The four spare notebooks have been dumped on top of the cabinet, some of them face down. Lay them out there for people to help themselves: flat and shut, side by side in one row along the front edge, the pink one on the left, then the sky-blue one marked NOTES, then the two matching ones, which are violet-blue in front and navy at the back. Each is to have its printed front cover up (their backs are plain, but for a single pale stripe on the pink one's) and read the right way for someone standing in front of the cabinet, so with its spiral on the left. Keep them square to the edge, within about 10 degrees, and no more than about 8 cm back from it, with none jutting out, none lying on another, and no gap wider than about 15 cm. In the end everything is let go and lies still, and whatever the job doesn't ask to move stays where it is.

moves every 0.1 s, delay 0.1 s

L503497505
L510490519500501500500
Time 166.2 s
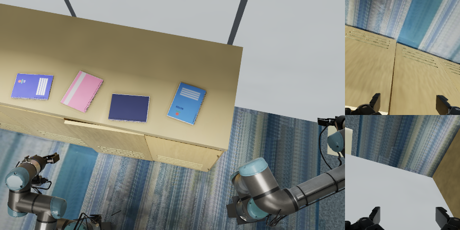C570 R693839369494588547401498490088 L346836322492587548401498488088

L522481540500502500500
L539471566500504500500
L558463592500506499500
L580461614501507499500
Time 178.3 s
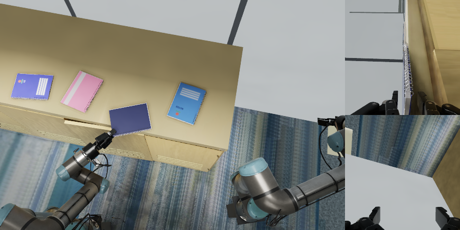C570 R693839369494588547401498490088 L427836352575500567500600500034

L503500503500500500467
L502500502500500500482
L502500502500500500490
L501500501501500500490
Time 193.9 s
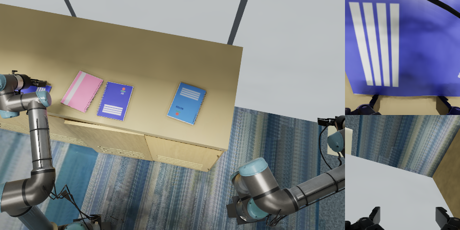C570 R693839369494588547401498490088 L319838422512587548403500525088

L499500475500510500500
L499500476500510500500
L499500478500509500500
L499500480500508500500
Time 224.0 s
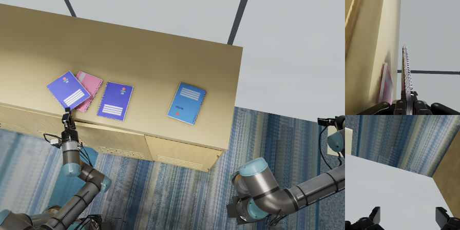C570 R693839369494588547401498490088 L372823379485503599500400504010

L629493508492539498490
L605495504493532498490
L618495495492536498490
L624494484491538497490
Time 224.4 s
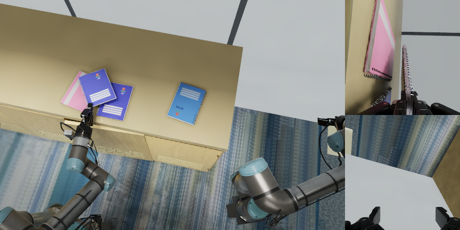C570 R693839369494588547401498490088 L400821383514509599500400509010

L631493473489541497491
L603495475491533498490
L598494469491532498490
L587495466491529498490
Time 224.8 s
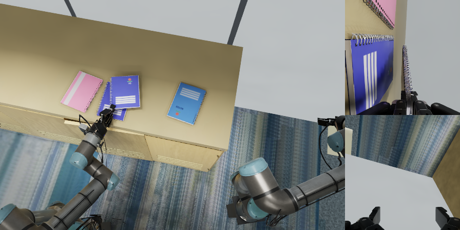C570 R693839369494588547401498490088 L429820379544516588502401516010

L578495465492526498491
L561496470493521498490
L541497479495514499490
L524499487497509499491
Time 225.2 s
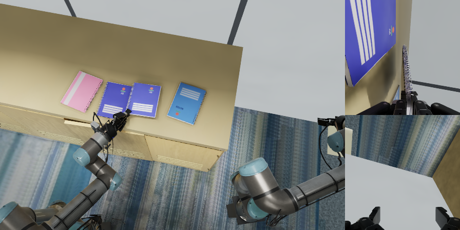C570 R693839369494588547401498490088 L448818371562520576505403522010

L513500493499505499491
L507501497
L504501499
L502501500
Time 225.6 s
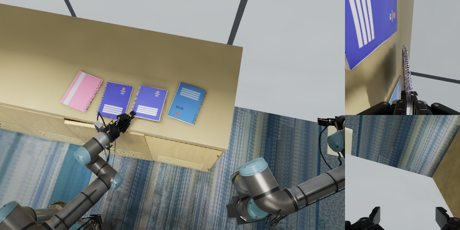C570 R693839369494588547401498490088 L452818369567521572505403523010

L501501500
L501507500
L501513500
L501519500
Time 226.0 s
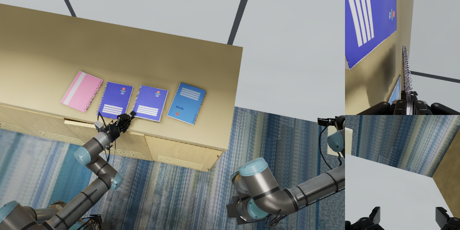C570 R693839369494588547401498490088 L452818369567520571505403523010

L501523500
L500524500
L500520500499500501524
L500514500499500501524
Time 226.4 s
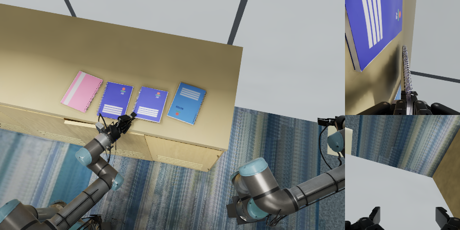C570 R693839369494588547401498490088 L452823369567520571505403523010

L500510500499500501526
L500506500500500500526
L501508500493500502514
L501510500486500503500
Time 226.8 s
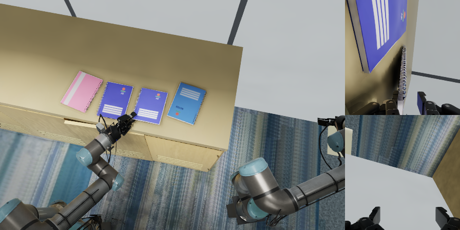C570 R693839369494588547401498490088 L452825369567521571505403524035

L501512500480500505500
L500511500476500506500
L499512499474500506500
L499512499472500506500
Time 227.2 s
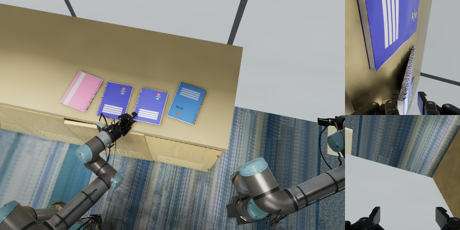C570 R693839369494588547401498490088 L453828369566533567509408537036

L497509493479500505500
L496506487485499503500
L495504482492499502500
L495502479496500501500
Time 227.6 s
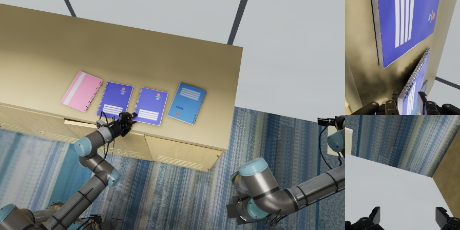C570 R693839369494588547401498490088 L452830368564548560512416554036

L495502479
L495503479
L496503481
L497497485499500500516
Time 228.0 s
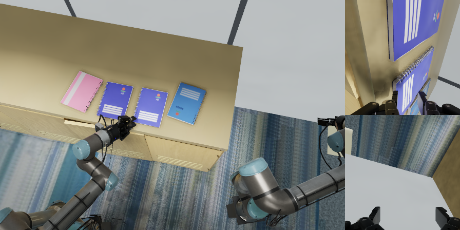C570 R693839369494588547401498490088 L451830363564549559512418555036

L497491488499500500516
L498485491494494498534
L498482493489488496534
L498478494485482494539
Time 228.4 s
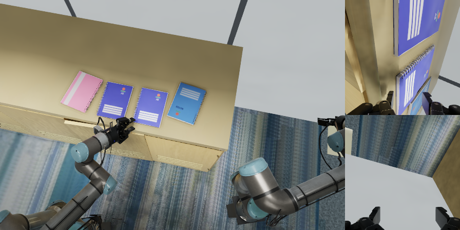C570 R693839369494588547401498490088 L450828360564550559511419557051

L498478495481478493536
L499483496485482495522
L499489497489488496518
L500494498494493498500
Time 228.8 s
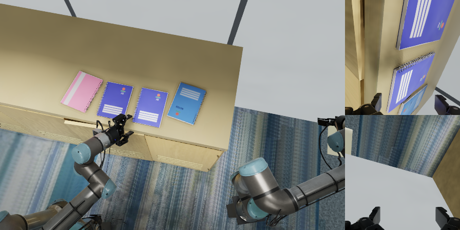C570 R693839369494588547401498490088 L450823358557555561498427568086

L500497499497497499500
hold
hold
hold
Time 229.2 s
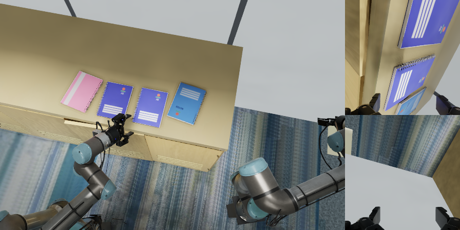C570 R693839369494588547401498490088 L450822358555556561494429570088

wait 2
L500500504499498500500
L498498515496495499500
L495495533491490498500
L489492555486483496500
L481491576480477494500
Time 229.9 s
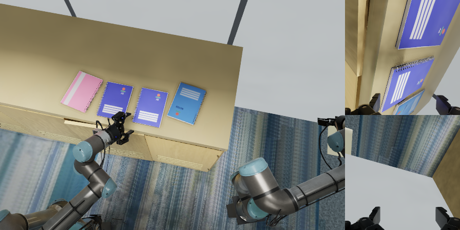C570 R693839369494588547401498490088 L449821361553558562490432572088

L471492596476470491500
L458496611472465489500
L443501622470460488500
L452503596476468490500
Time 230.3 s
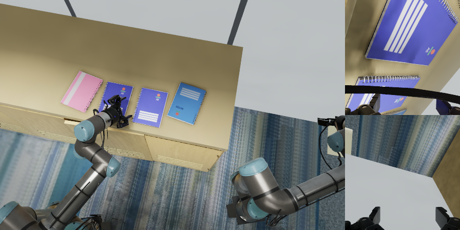C570 R693839369494588547401498490088 L443819382544566561469448579088

L440509597476466489500
L429515597475464489500
L415521600474460487500
L429519578479468490500
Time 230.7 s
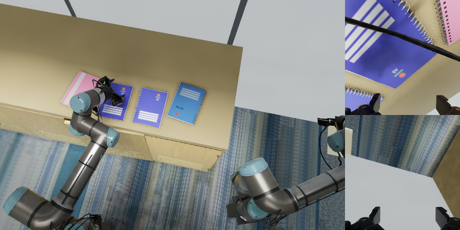C570 R693839369494588547401498490088 L429820407533575557441469575088

L422523574480467490500
L420526566481468490500
L418528561482468490500
L424527552484471491500
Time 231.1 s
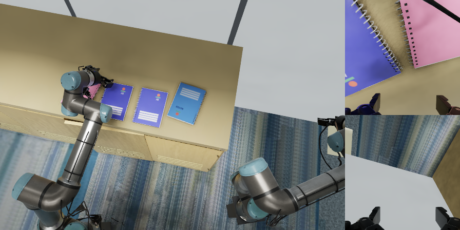C570 R693839369494588547401498490088 L410825426524582551420487559088

L439522538488477493500
L459516525492485495500
L475510514495491497500
L487506507497496498500
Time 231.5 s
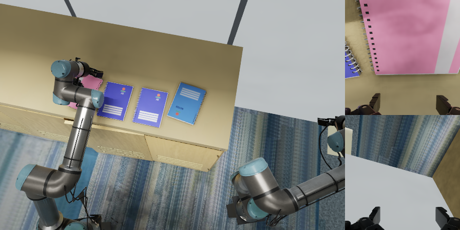C570 R693839369494588547401498490088 L394830436520586547409498542088

L493504504
L496503502
L498502501
L498502501
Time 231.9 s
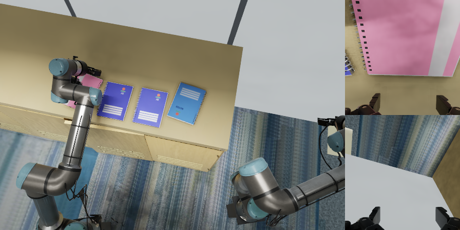C570 R693839369494588547401498490088 L392831437520587546408500540088

L499502501
L499502501
L499502501
hold
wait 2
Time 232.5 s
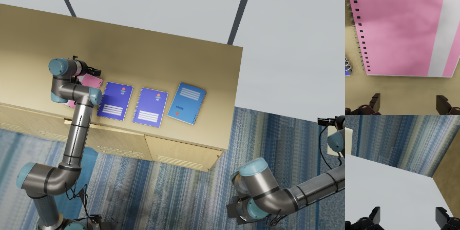C570 R693839369494588547401498490088 L392831437520587545408501540088

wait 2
L500505499
L499511498
L498517498
L498519497501499500500
L498519497
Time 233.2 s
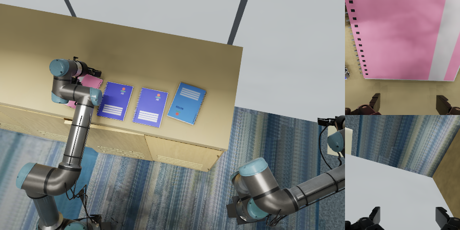C570 R693839369494588547401498490088 L392834437520587545408501540088

L496515492
L493509487
L491504482500498500500
L489501480
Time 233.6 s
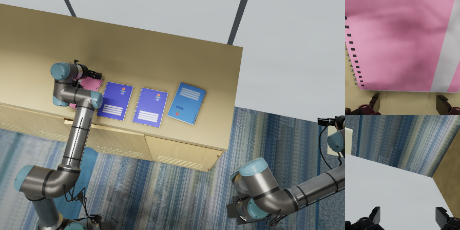C570 R693839369494588547401498490088 L391838435520587546408500539088

L489500478
L490499480
L490499480500498500500
L490499480
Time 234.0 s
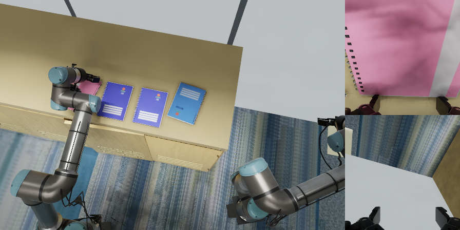C570 R693839369494588547401498490088 L389838431519587546408500538088

L489499479
L489499479500498500500
L489499479
L489499478500497500500
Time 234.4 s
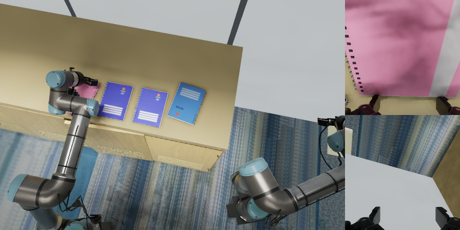C570 R693839369494588547401498490088 L386838426519587546407500537088

L489498478
L489498478
L489499478500498500500
L489499479500498500500
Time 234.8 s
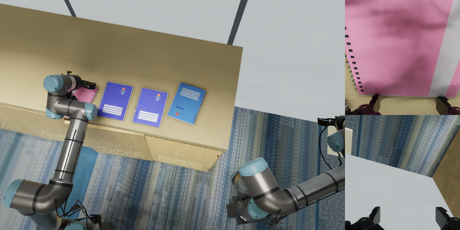C570 R693839369494588547401498490088 L384838421518587546406500535088

L490499479
L491499481501498500500
L492499483
L494499488
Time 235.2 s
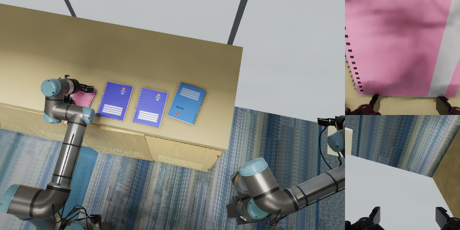C570 R693839369494588547401498490088 L382838416517587547406500534088

L496499492
L498493496500499500490
L499488500500499500490
L501482502502494494475
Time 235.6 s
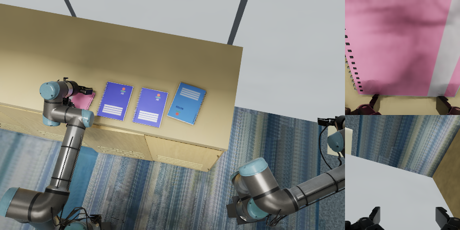C570 R693839369494588547401498490088 L381838414517587547406500533088

L502477504504490488476
L502476505506485482470
L503473505508483478471
L502480504506486482484
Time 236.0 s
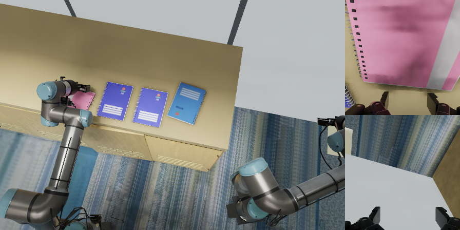C570 R693839369494588547401498490088 L381833415520584551404507526064

L501486502504490487486
L501492501502495493500
L501496501501497496500
L501497500
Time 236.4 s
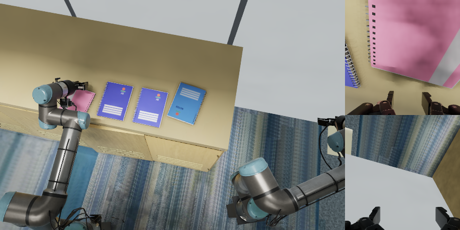C570 R693839369494588547401498490088 L381830415525579557403518517049

hold
hold
hold
hold
